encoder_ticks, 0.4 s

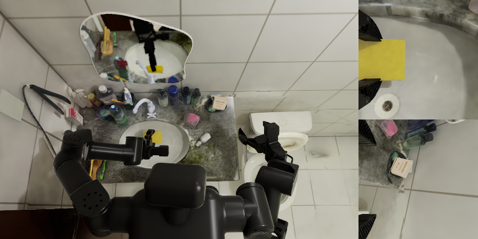R joints 23 -12 -30 -154 1 71 45, 369 -330 226, 78 22 -59, 27 -96 1, 105. L joints -65 42 -119 -112 35 52 26, 386 147 -39, 56 -15 -82, -82 2 -57, 61. Camera 22 -18 1318, 33 1 -94, -1 -100 -1
2311,1908,1707,294,2064,2860,2565,105,1303,2521,700,778,2443,2642,2341,61

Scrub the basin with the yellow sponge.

2311,1908,1707,294,2064,2860,2565,105,1362,2513,721,872,2391,2593,2348,45
